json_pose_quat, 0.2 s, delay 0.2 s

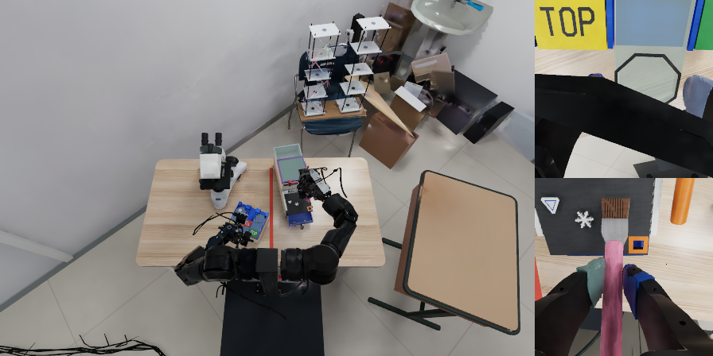R 353 -155 192, -1 0 -100, 17 -98 0, 13. L 194 150 105, 17 -6 -98, -38 -93 -1, 57. Camera -167 -11 1354, 47 2 -88, 1 -100 -2
{"right": {"position": [0.353, -0.155, 0.192], "rotation": [0.000, -0.996, -0.087, 0.003], "gripper": 0.013}, "left": {"position": [0.194, 0.150, 0.105], "rotation": [0.015, 0.977, -0.192, 0.090], "gripper": 0.057}}

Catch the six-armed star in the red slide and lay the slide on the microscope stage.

{"right": {"rotation": [0.000, -0.996, -0.087, 0.002], "gripper": 0.000}, "left": {"position": [0.192, 0.150, 0.104], "rotation": [0.015, 0.977, -0.192, 0.088], "gripper": 0.000}}
